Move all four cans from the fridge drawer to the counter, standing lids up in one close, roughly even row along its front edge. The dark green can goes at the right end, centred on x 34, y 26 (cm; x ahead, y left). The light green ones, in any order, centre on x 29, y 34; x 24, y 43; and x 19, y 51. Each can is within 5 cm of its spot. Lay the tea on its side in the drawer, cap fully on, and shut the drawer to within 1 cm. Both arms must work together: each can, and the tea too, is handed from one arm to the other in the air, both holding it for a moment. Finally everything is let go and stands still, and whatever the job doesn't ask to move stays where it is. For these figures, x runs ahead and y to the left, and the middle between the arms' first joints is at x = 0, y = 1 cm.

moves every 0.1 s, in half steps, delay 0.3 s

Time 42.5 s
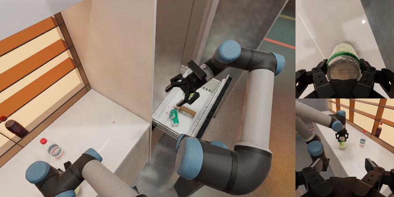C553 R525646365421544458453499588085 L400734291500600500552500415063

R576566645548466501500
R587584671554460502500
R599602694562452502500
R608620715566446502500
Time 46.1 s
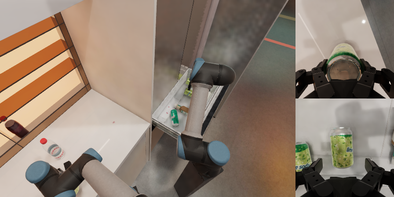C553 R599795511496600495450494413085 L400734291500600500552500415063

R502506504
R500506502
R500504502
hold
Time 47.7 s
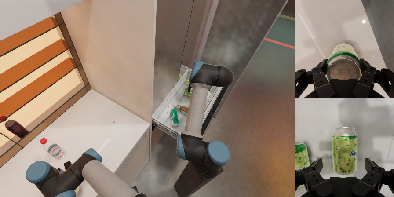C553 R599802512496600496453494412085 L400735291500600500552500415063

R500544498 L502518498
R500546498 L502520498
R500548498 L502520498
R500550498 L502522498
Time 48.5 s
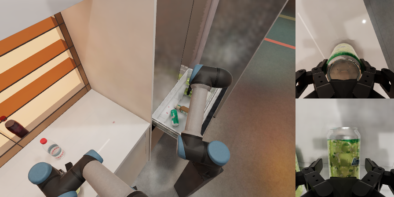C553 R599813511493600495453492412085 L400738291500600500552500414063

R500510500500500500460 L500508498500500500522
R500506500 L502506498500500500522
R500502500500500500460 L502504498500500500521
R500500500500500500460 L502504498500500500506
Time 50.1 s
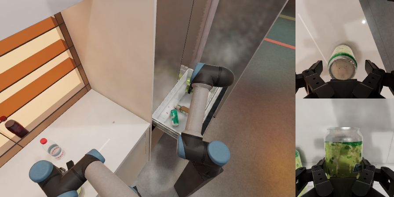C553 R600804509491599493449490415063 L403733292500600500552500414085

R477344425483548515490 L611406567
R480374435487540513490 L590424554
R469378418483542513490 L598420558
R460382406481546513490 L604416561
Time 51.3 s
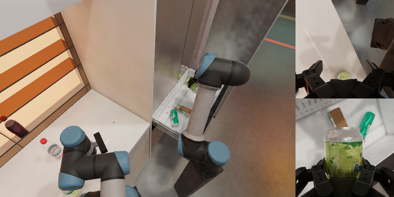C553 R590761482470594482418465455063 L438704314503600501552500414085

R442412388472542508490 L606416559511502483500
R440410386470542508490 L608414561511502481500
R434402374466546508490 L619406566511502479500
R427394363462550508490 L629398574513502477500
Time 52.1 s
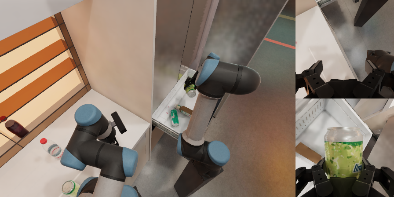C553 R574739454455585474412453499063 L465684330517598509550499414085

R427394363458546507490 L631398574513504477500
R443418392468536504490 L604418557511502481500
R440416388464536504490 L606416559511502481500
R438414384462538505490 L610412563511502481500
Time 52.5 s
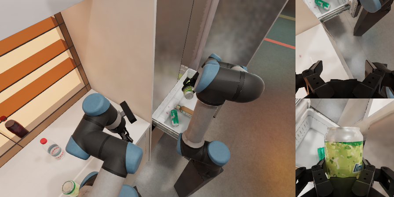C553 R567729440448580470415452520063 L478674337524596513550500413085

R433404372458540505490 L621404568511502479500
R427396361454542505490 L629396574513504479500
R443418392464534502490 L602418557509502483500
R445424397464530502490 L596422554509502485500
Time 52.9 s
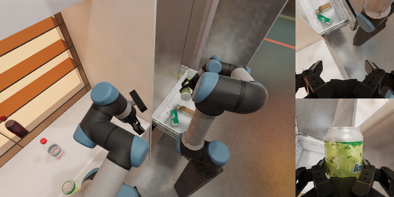C553 R560719426441574467420455540063 L491664345532593517549500413085

R449430403466528502490 L592428550509502485500
R452436411468524502490 L583434547507502487500
R457440419470522502490 L577438543507502489500
R466452434476518502490 L562448534505502492500
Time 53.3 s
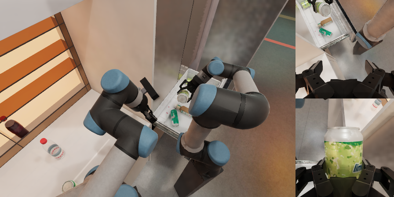C553 R552708412435568464428462558063 L504654353539590521548500412085

R473462450482514501490 L548458525504500494500
R482474465488510501490 L533470516
R489484479494506500490 L521480509
R493490486 L512486505
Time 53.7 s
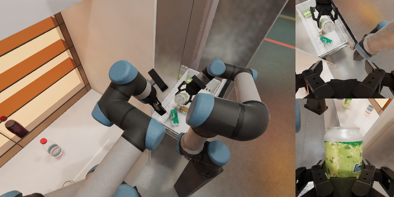C553 R547701403432563462434469569063 L513648358543587523547500412085

R495494492 L506490502
R498496494 L504492500
R498498496 L504492500
R498498496 L502494500
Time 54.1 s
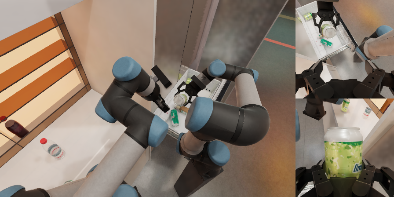C553 R546699400431561462436472571063 L516645360544587524548500412085

L502494500
hold
hold
hold
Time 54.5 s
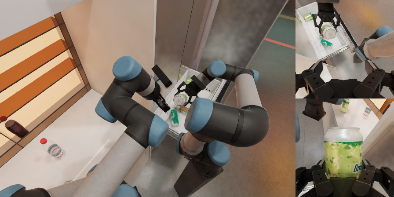C553 R545699399430561462436472572063 L516645360544587524548500412085

hold
hold
hold
hold
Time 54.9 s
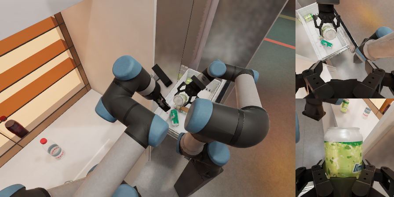C553 R545698399430561462436472572063 L516644360544586524548500412085

R491486481492506501490
R479470459484510501490
R461446426470518500490
R445426399460524501490
R434410380456526501490
R429402366456526499490
R443422396466520500490
R443422394470516500490
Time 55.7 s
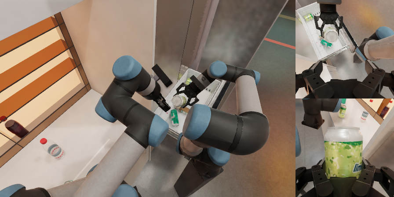C553 R541693392428557461441479578063 L516644360544587524548500412085

R441420394474514500490
R437410400480510499490
R436402406484508499490
R439400424490506499490
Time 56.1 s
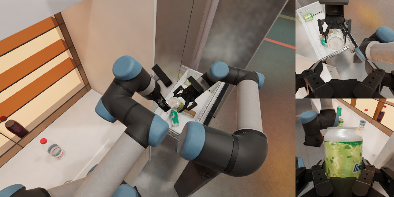C553 R534683378424550459449492586063 L516644360544587524548500412085

R444400440494504500490
R449408455
R456414465
R460424473
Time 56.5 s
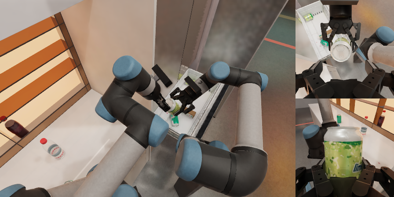C553 R527672367422547458452499588063 L516644360544587524548500412085

R464432478
R471440482
R473446484
R477454487
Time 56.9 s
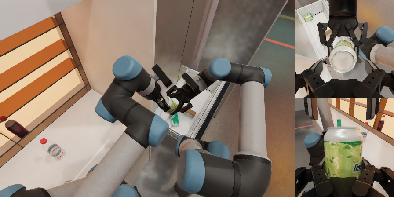C553 R521662363422547458453500588063 L516644360544587524548500412085

R479458489
R485470491
R490480495
R494488496
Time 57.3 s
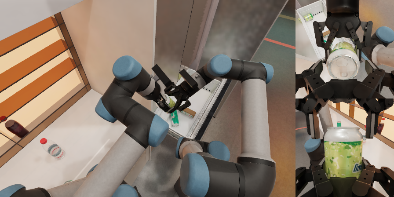C553 R518655361422547458453500588063 L516644360544587524548500412085

R498492498
R498494498
R500496498
hold
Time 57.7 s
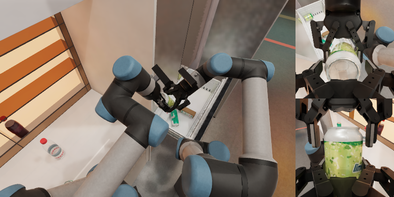C553 R516653360422547458453500588063 L516644360544587524548500412085

L500500500500500500460
L500500500500500500460
L500500500500500500460
hold
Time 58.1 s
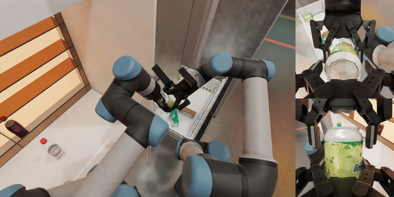C553 R516652360422547458453500588063 L516644360544587524548500412085

L500500500500500500460
L500500498500502500460
L500500498500502500460
L500500498500502500460
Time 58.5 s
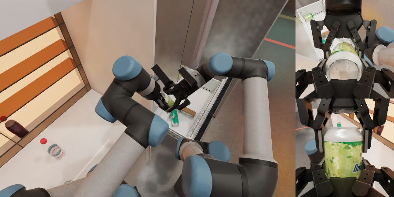C553 R516652360422547458453500588063 L516644360544587524548500412062

hold
hold
R500500502500500500522
R500500502500500500522
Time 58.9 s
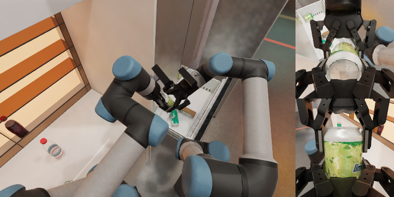C553 R516652360422547458453500588063 L516644360544587524547500412062

R500500502500500500522
R500500502500500500522
R517488509500500500520
R531476518500500500505
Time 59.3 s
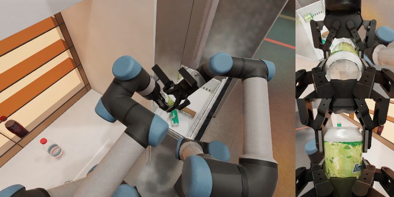C553 R516652360422547459453500588064 L516644360544587524547500412062

R550462527
R565452536
R554462528
R540472521
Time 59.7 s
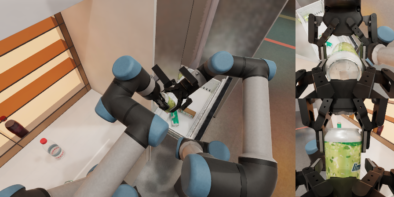C553 R518651360422547459453499588085 L516644360544587524547500412062

R523484513
R513492507
R506498504
R504500502
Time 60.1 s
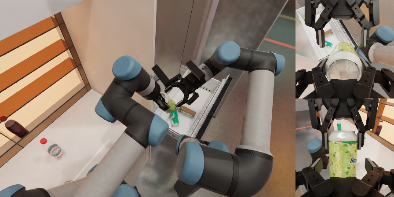C553 R524646364422547459453499588085 L516644360544587523547500412062

hold
L492506505
L473522516502498506490
L438550530503496512490
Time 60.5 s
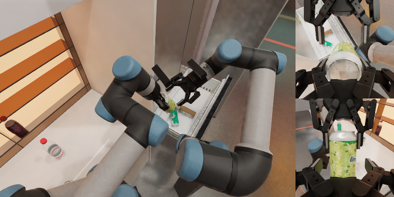C553 R525645364422547459453499588085 L516644360544587523547500412062

L397584545505494518490
L349620554506492526490
L301652553504490532490
L332628539502492528490
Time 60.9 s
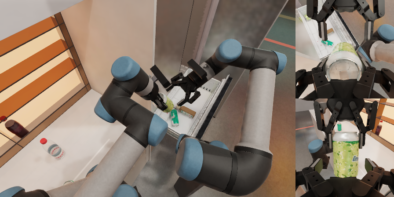C553 R525645364422547459453500588085 L513647361542587524547502412062

L301648523500492532490
L271666499496492534490
L313636492496494528490
L281658466490494531490
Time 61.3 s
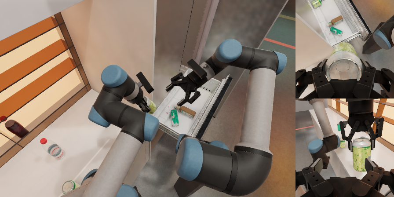C553 R525645364422547459453500588085 L494662367531591527550509414062

L337618467491496521490
L305642437488496525490
L283664398482496525490
L322636410485496521490
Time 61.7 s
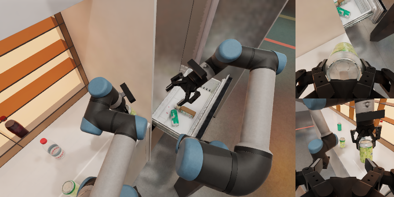C553 R525645364422547459453500588085 L469679367519595527551514415062

L309654372481496521490
L365614399485498515490
L357630365481498513490
L359640333477498512490
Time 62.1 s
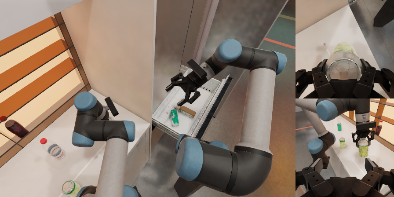C553 R525645364422547459453500588085 L446697358509597521551514415062

L388614359481498509490
L395620339478498507490
L413616331478500505490
L427612328480500503490
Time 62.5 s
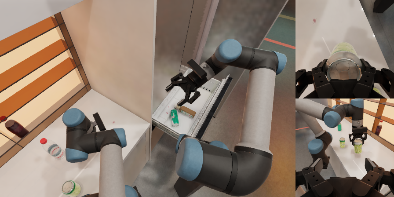C553 R525645364422547459453500588085 L428712343502599514552511415062

L443598339482500501490
L461576372486500499490
L478550415490500499490
L489530449494500498490
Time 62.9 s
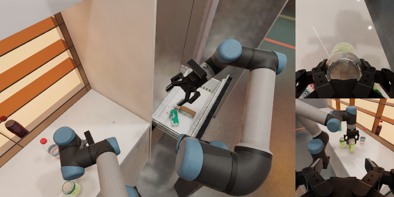C553 R525645364422547459453500588085 L417726324500600505552505415062

L494516474
L497508486
L500504494
L500502496
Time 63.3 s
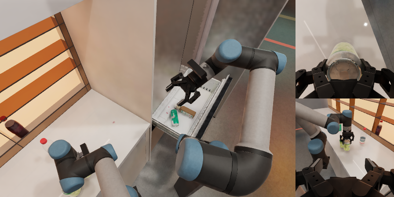C553 R525645364422547459453500588085 L413733312500600501552501415062

hold
R502500504
R507504514504496500500
R514510527510494499500
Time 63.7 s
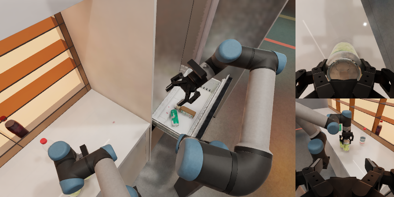C553 R525645364422547459453500588085 L413733310500600500552500415062

R525518546516488499500
R537528568524484498500
R548538589530480498500
R557550610538474497500
R569562632544470497500
R578574653550464495500
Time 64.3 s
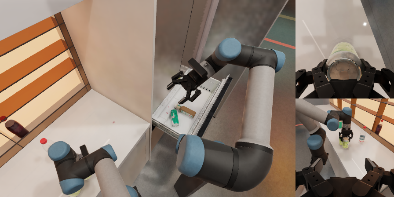C553 R527647369424550458450495586085 L413734310500600500552500414062

R586586673554460494500
R593598690558454492500
R600612706562450492500
R605626722564446492500
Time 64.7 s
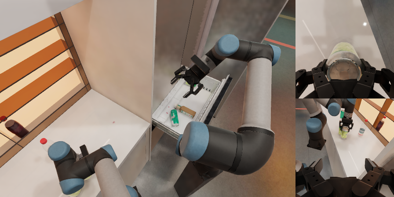C553 R535654384429558459440481578085 L413734310500600500552500414062

R582600673550458493500
R586610683549456491500
R589622695551452491500
R601644720557444486500
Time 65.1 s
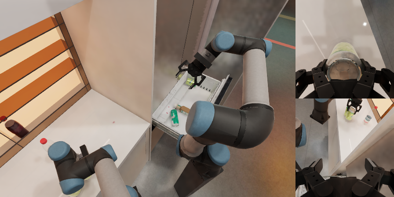C553 R547667407439569462426466558085 L413734310500600500552500415062

R580618677547454489500
R585632691549450487500
R590646703551448485500
R571618662541458487500
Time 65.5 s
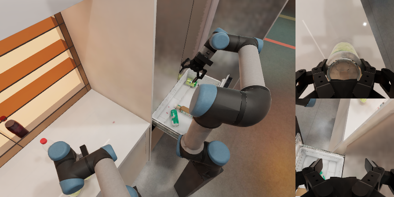C553 R557681430449579467415459534085 L413734310500600500552500415062

R578638681545452485500
R583654695547446481500
R567626658537456484500
R572646674541450481500
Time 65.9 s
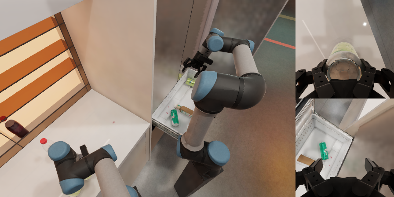C553 R567697452459588475409460508085 L413734310500600500552500415062

R576660683543446477500
R560630646535458482500
R565648660537452478500
R567662664538448475500
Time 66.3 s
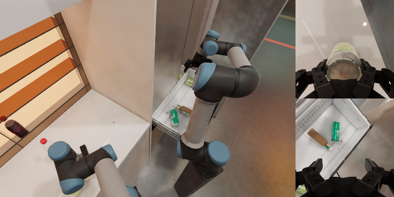C553 R576713472470594484407467483085 L413734310500600500552500415062

R572682676542444469500
R557648641532454476500
R557654639534454472500
R555658633532452470500
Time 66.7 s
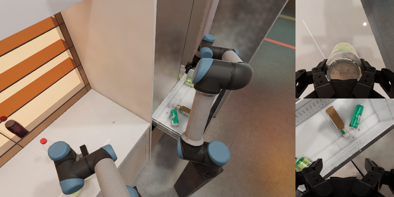C553 R584731492481598494410480461085 L413734310500600500552500415062

R555670635534450468500
R555678633534448464500
R552678623534450462500
R547672609530452462500
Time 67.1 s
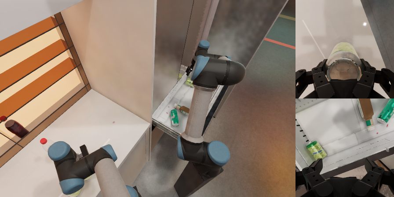C553 R591750509492600506419497442085 L413734310500600500552500415062

R542662593528456462500
R535648578524460464500
R530634562522464466500
R525620550518468471500
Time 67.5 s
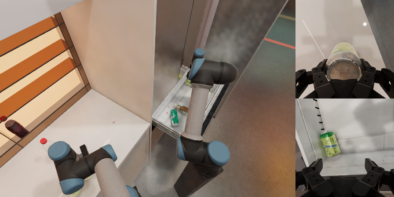C553 R597770524504598520434518427085 L413733310500600500552500415062

R521604539516474475500
R516586529513478477500
R513568521511484481500
R509550515507488487500
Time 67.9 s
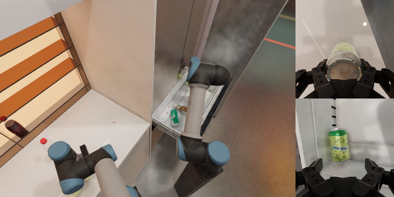C553 R601786532514594530449533420085 L413733310500600500552500415062

R505534510503492492500
R502522506502496496500
R500514502
R500510502
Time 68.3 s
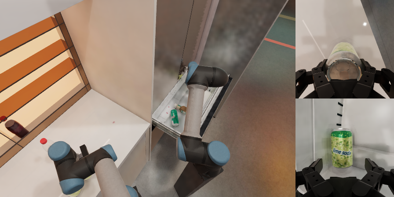C553 R603795535519591536458540419085 L413733310500600500552500415062

R500506500
R500506500
R500504500
hold
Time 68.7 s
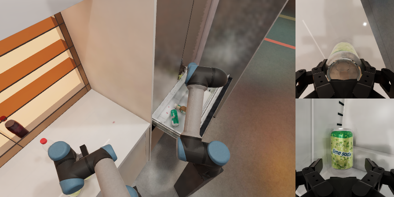C553 R603796536519591537460541418085 L413733310500600500552500415062

hold
hold
hold
hold
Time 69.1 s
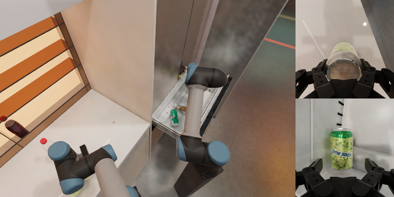C553 R603797536519591536460541418085 L413733310500600500552500415062

R502510506502498500500
R505522510502496502500
R505532514
R507534514502496504500
R509538515
R509540515
R511542517
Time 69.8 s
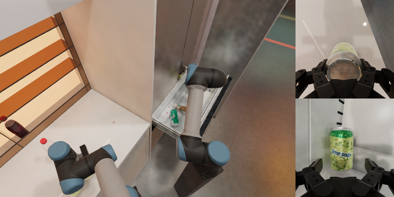C553 R603799536519591537461542418085 L413733310500600500552500415062

R511544517
R511544517
R511540515
R511534513
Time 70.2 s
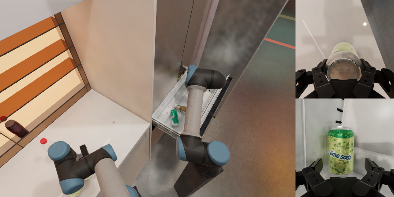C553 R604804538518591538461542418085 L413733310500600500552500415062

R509530511
R509524509
R507520508
R506516504
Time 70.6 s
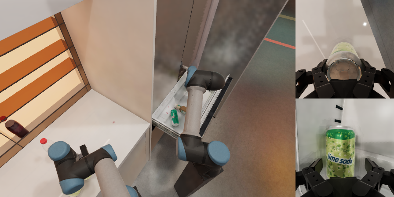C553 R605808540518591538461542418085 L413733310500600500552500415062

R504512500
R502508494
R499506488
R497504482
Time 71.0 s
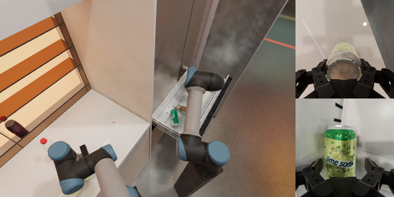C553 R605811541518591538461542418085 L413733310500600500552500415062

R495504478
R495500482
R495496484
R495494484
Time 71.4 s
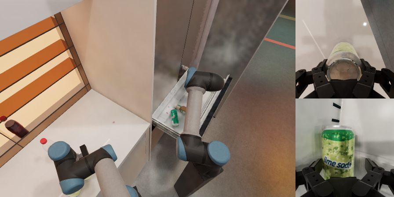C553 R605812540517591538461542418085 L413733310500600500552500415062

R495492486
R495492488
R495490488
R495490488
